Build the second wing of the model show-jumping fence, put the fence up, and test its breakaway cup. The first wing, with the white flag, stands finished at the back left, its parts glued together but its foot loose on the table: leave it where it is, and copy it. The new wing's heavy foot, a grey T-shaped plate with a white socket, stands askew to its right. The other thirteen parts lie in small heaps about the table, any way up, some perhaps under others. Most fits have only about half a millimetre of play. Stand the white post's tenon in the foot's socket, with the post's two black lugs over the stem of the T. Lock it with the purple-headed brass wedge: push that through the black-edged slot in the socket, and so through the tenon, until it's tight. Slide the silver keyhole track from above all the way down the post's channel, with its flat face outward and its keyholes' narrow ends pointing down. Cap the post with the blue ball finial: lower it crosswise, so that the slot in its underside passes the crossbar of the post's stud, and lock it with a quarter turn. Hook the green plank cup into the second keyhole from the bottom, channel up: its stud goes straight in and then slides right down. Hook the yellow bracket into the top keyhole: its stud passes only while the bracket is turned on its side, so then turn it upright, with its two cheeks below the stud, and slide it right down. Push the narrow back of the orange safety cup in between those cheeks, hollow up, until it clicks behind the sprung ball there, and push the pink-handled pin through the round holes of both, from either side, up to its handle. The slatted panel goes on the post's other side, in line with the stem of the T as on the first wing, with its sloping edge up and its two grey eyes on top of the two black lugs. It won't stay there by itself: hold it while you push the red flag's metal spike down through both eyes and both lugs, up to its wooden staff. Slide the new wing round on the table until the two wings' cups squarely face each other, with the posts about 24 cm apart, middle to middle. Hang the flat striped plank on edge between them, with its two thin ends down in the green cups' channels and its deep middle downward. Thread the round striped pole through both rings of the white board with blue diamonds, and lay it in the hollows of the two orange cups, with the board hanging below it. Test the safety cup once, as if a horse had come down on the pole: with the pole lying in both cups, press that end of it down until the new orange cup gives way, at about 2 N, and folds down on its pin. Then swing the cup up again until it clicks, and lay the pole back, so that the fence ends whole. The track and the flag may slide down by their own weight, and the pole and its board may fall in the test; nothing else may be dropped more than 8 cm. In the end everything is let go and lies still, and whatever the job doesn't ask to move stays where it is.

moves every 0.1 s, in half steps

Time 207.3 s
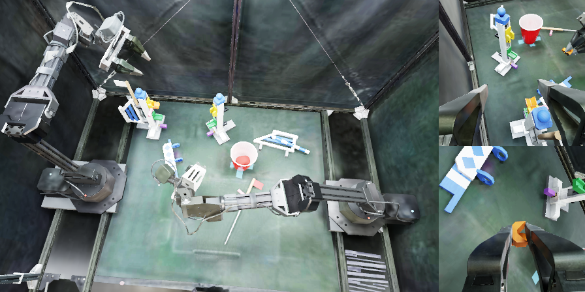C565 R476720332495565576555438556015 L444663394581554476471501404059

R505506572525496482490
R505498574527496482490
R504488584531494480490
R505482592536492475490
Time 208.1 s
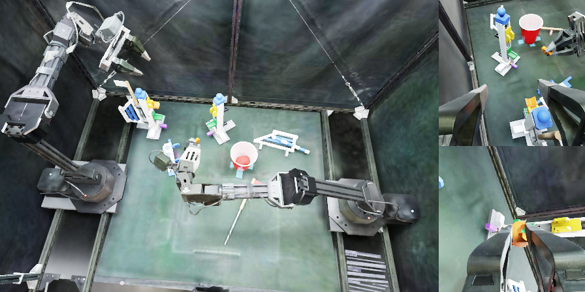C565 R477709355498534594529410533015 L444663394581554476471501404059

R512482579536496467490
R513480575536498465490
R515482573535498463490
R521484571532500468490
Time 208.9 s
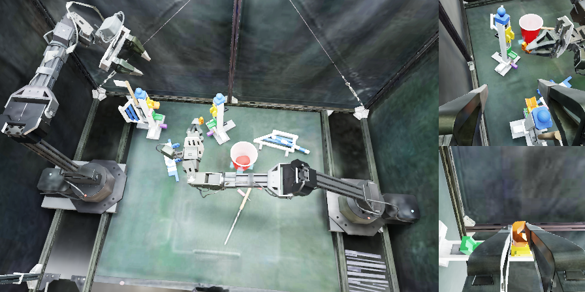C565 R481702371499505600498400505015 L444663394581554476471501404059

R524484528506502498490
R524490526
R524490528
R522490527
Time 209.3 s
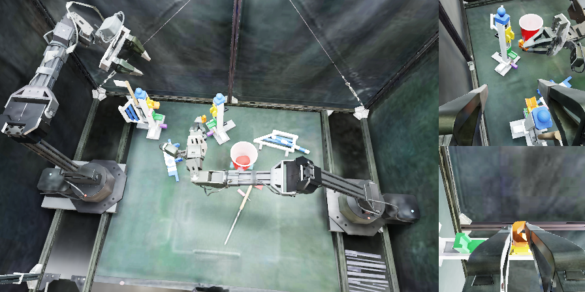C565 R483702372499504600496400504015 L444663394581554476471501404059

R522492525
R524490524504504502490
R520490523504504502490
R516494521
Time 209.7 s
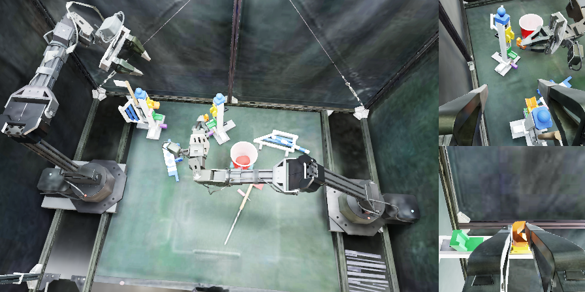C565 R485702373499504600496400504015 L444663394581554476471501404059

R514492521
R509492519
R509492517
R509492515
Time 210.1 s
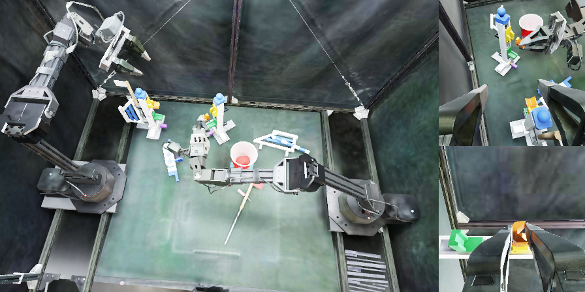C565 R486701374499504600496400503015 L444663394581554476471501404059

R509494515
R505496510
R502498506
hold
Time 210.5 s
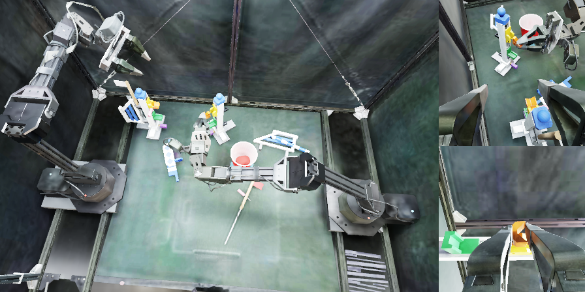C565 R487701376500503600497400503015 L444663394581554476471501404059

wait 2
R502498502
R506498504
R506498504
R506498504
R506500506
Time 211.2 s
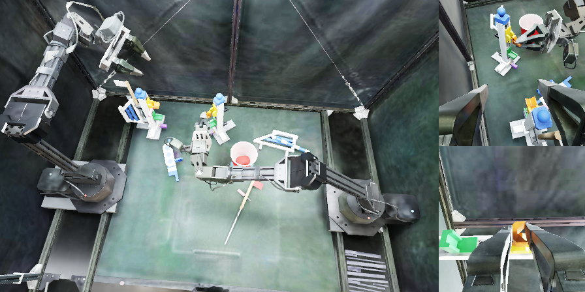C565 R488700376500503600497400503015 L444663394581554476471501404059

R508500505
R509502507
R506502506
R508500505
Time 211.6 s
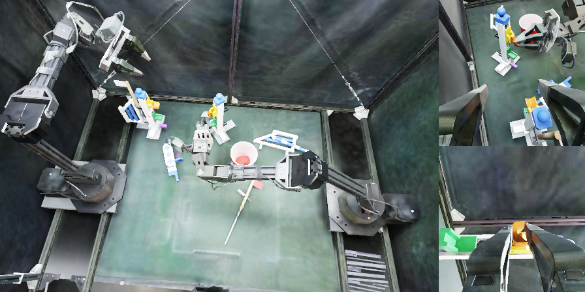C565 R489700377500503600497400503015 L444663394581554476471501404059

R510500505
R511500507
R511502507
R511504507
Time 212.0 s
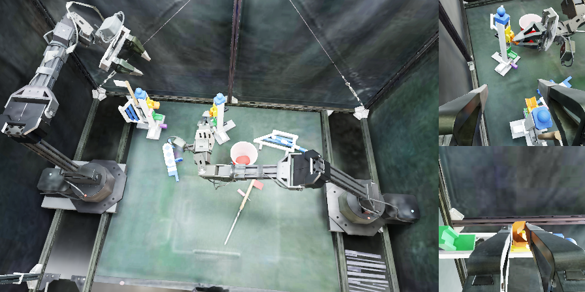C565 R490700377500502600497400502015 L444663394581554476471501404059

R508504505
R509502507
R509502509
R509504507
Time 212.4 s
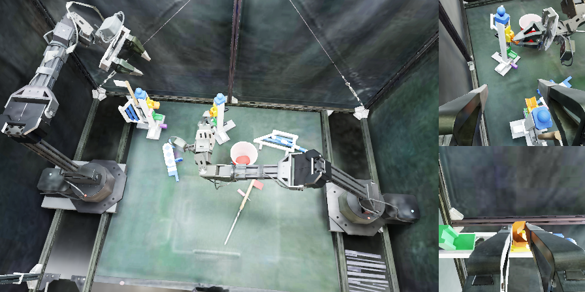C565 R490700377499502600497400502015 L444663394581554476471501404059

R509502509
R507504508
hold
hold
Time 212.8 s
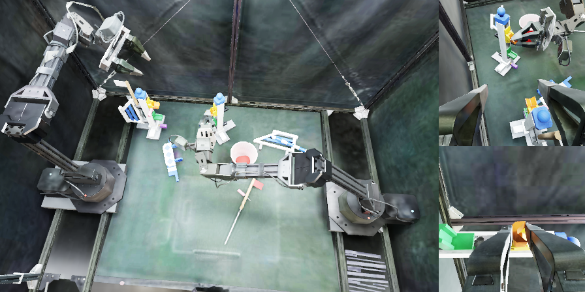C565 R491700378500503600497400503015 L444663394581554476471501404059

hold
R498502498500500500514
R500500500500500500514
R498500498500500500512
hold
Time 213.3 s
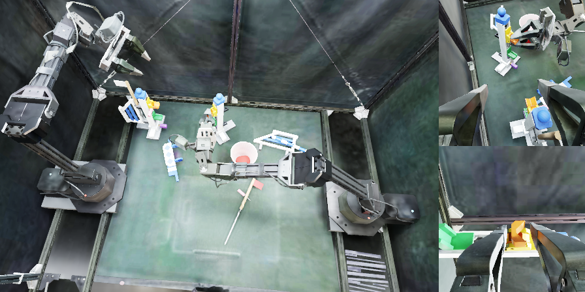C565 R492700378501503600497400503027 L444663394581554476471501404059

R496498496
R496502496
R498500496
R496500496
R496500496
R496500496
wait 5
R500504498
R498504498
R501504492
R501502486
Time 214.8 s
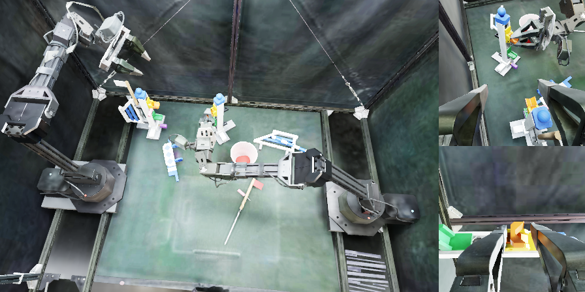C565 R492700378501503600497400503028 L444663394581554476471501404059

R500504474
R500504466
R499504460
R501504460
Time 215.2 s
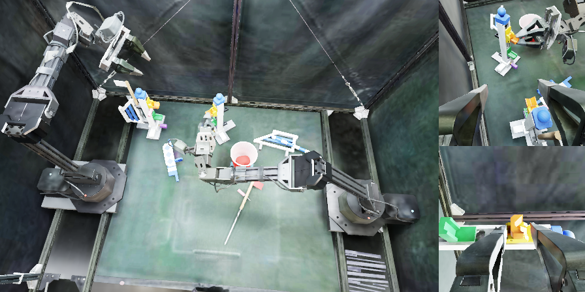C565 R491700373501502600497400502028 L444663394581554476471501404059

R504494444494496496500
R507490427487496491500
R506482443489496493500
R508494441483494487500
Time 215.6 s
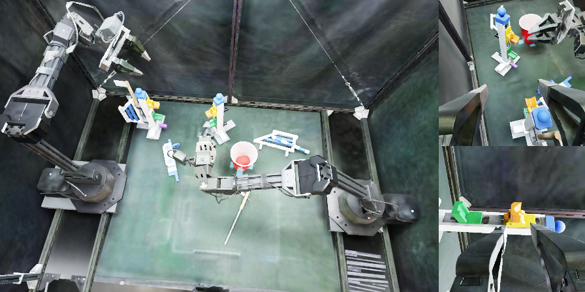C565 R491700363499508600492401508028 L444663394581554476471501404059

R516510439475492480500
R521518430468488476500
R518520420466484474500
R522524418466484474500
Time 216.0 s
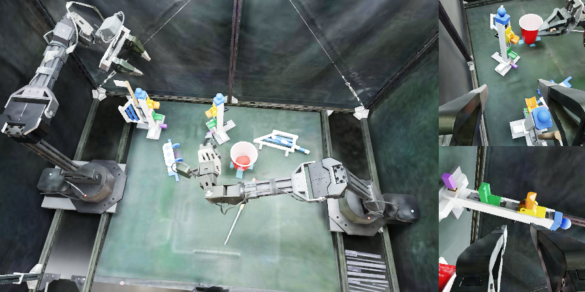C565 R494703352496527596476406525028 L444663394581554476471501404059

R526528420468484474500
R530530420468482474500
R532530420468480474500
R522520446477486484500
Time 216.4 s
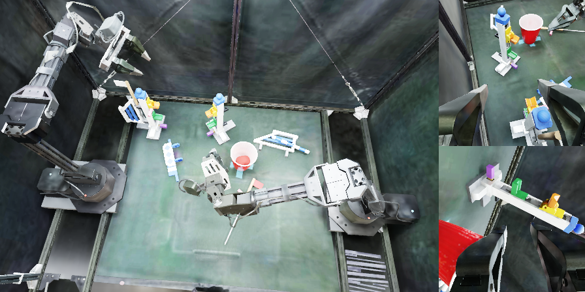C565 R498707339492545589460417538028 L444663394581554476471501404059

R524520446479486483500
R532524440475484482500
R526518446481488485500
R530520440479486485500
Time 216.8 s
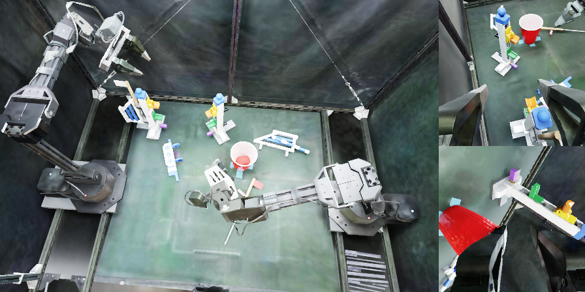C565 R501710331490556582450426544028 L444663394581554476471501404059

R535526431477482482500
R532520444479484483500
R534522441479484483500
R539526435477482482500
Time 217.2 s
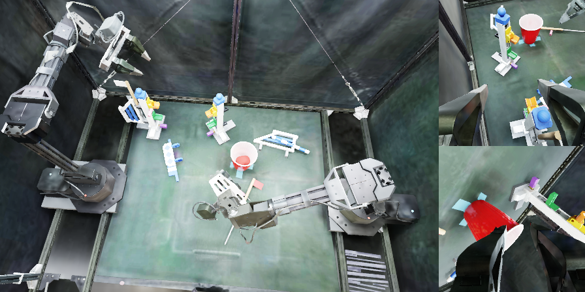C565 R506713321489567573439437548028 L444663394581554476471501404059

R534524441481484485500
R538524437479482485500
R545530433477480484500
R540524441481482485500
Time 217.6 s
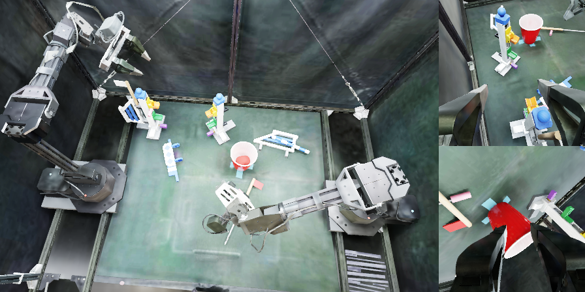C565 R512716311487577563429448549028 L444663394581554476471501404059

R542526439479480485500
R547532434477478484500
R544528441479482485500
R544536445481484487500
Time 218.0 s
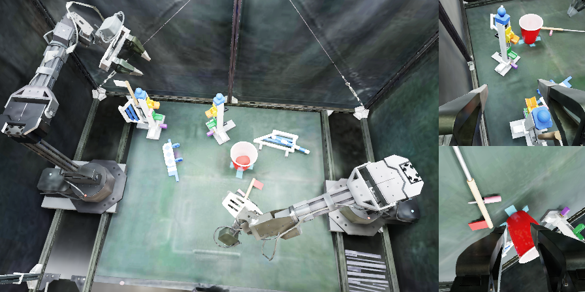C565 R517719301487584552421459546028 L444663394581554476471501404059

R543542451481484487500
R541544455483484487500
R535538461485486489500
R527538478491490493500
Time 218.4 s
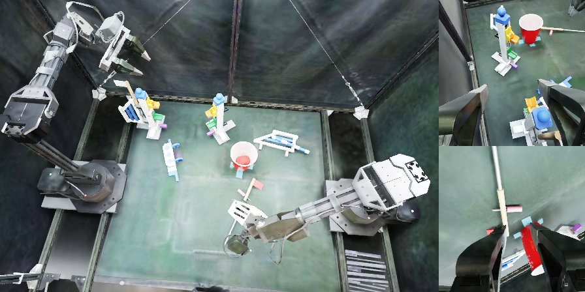C565 R522724295487589543416467542028 L444663394581554476471501404059

R519540491496496494500
R514538497
R514536499
R514538501498498494500
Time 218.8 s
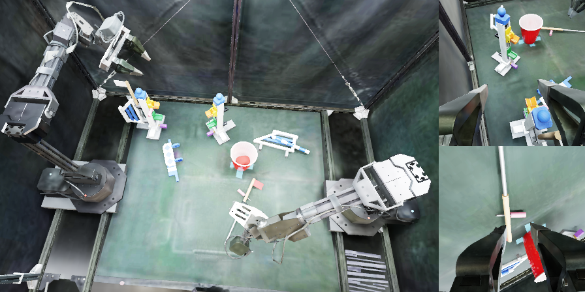C565 R522726294485590541415467542028 L444663394581554476471501404059

R514542503497500492500
R516544505499500492500
R517542507499500492500
R517536509501502492500
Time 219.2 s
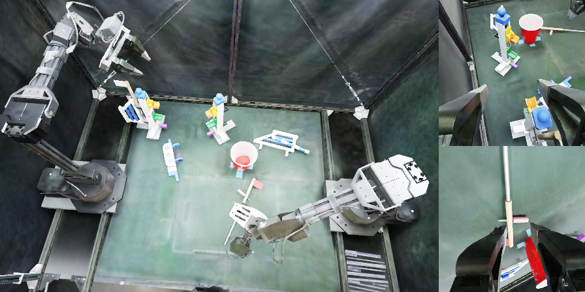C565 R522729294485590540415467541028 L444663394581554476471501404059

R517532507501502492500
R517528507501502492500
R514524505500502494500
R517524507499502492500
R517526507499502492500
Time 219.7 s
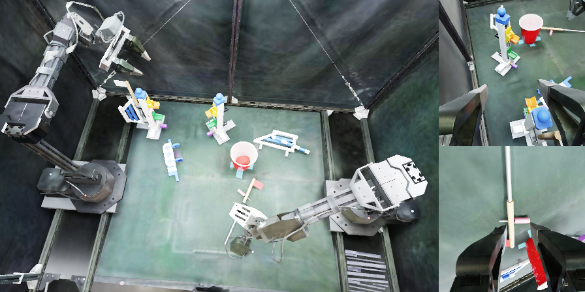C565 R523730294486590541414468541028 L444663394581554476471501404059

R512520505
R506512502
R504506500
R504502500
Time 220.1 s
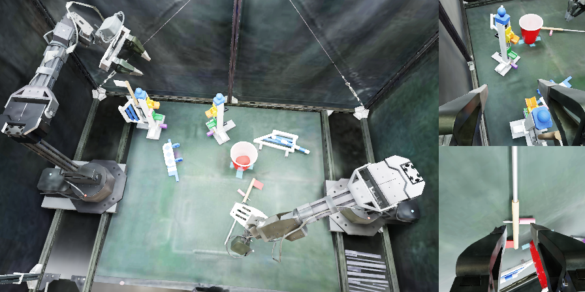C565 R524732294488591541414470542028 L444663394581554476471501404059

hold
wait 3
R496510504
R497522508502500500500
R493534515
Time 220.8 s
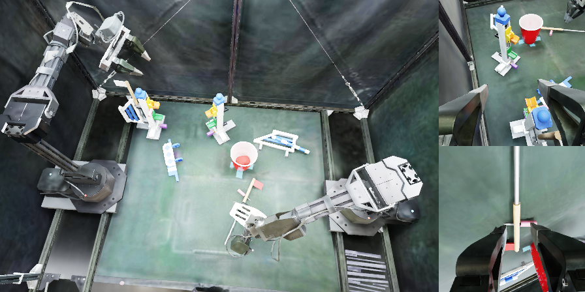C565 R524735295488591541414471541028 L444663394581554476471501404059

R493540517502500502500
R493544519
R491542517
R493534517
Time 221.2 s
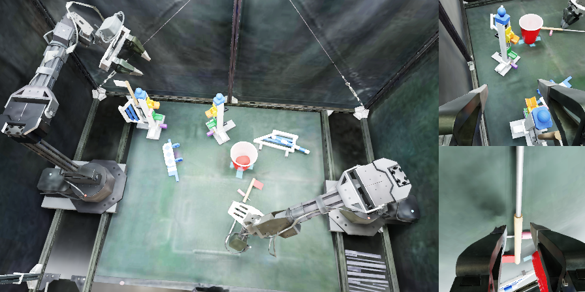C565 R523742298488590541414470540028 L444663394581554476471501404059

R497524512
R498516506
R498510502
R500508502
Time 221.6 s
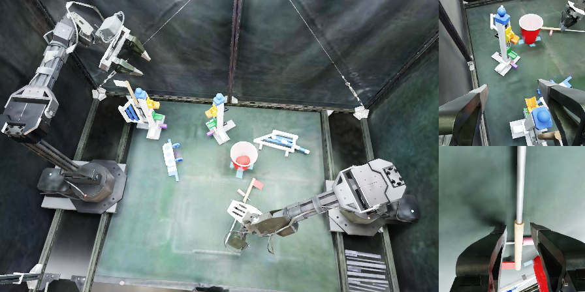C565 R522744299488590541414470540028 L444663394581554476471501404059

R498506500
R500508500500500500495
R502506500500500500495
R500506500
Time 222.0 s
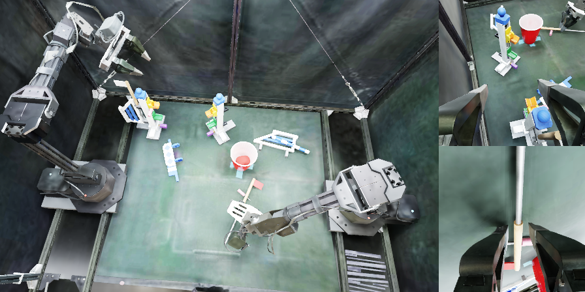C565 R522745299487590541414469540024 L444663394581554476471501404059

R502506500
R502506500
R502506500
hold
R502504500
R502506500
R502504500
R504506500
R502506500500500500493
R504506500500500500493
R502504500
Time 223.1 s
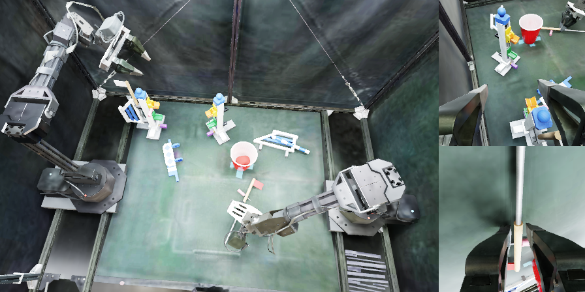C565 R522745299487590541414469540017 L444663394581554476471501404059

R502504498
hold
hold
R502502498500500500484
R502502500500502498484
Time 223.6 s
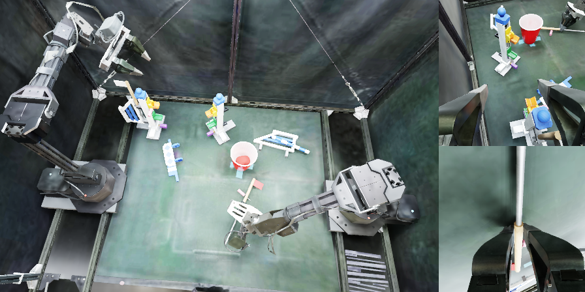C565 R522745299487590542414469540010 L444663394581554476471501404060

R502502500500500498492
R502500500500500500491
R500502498500500500491
R500494498
R500486498
R502470496
R502454494
R497438492
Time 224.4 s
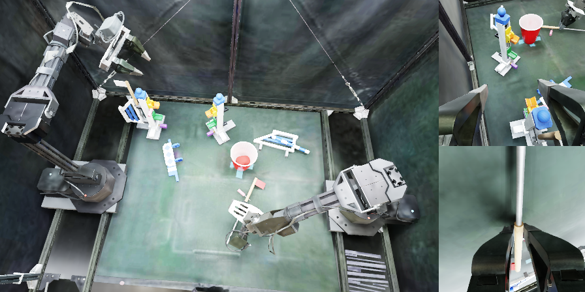C565 R524743300490590542413471541010 L444663394581554476471501404060

R489426489
R485440489498498506491
R483458487497498508491
R483470487497498508491
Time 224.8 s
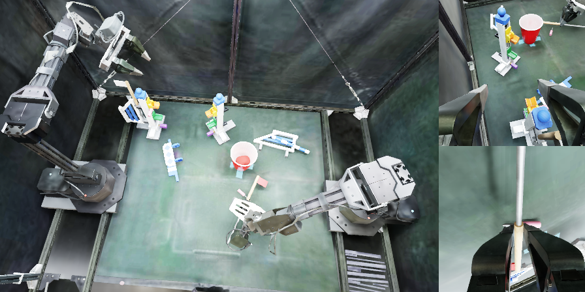C565 R525739300491590542413472541010 L444663394581554476471501404060

R483470487499498508491
R483472489498498506491
R485474489498498506491
R485478491498498506491
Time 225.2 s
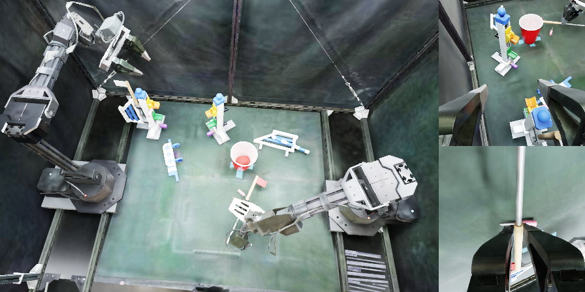C565 R524737299489590542414471541010 L444663394581554476471501404060

R491486493
R496494496
R498496498
R498498498
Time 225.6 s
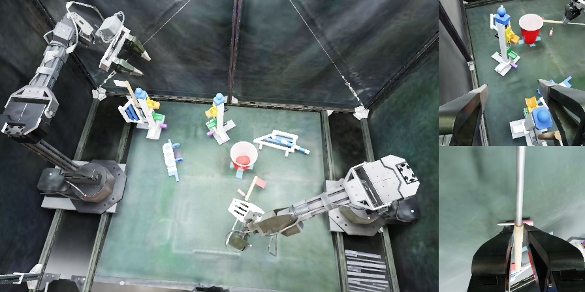C565 R523735299488590541414470541010 L444663394581554476471501404060

hold
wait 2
R500518504
R501536508
R501552508
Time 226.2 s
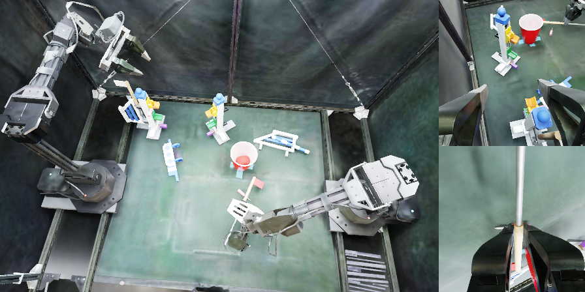C565 R521736298485590540414468540010 L444663394581554476471501404060

R507564512
R513558511502502494491
R515546513502502494491
R515534513502502494514
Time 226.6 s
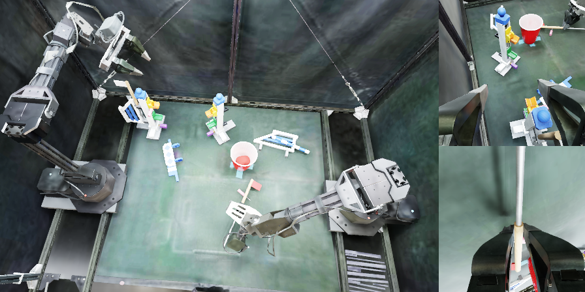C565 R520742298484590540414467540010 L444663394581554476471501404060

R515526515504504494510
R517522515504504494508
R517522515502504494500
R519522513501504492500
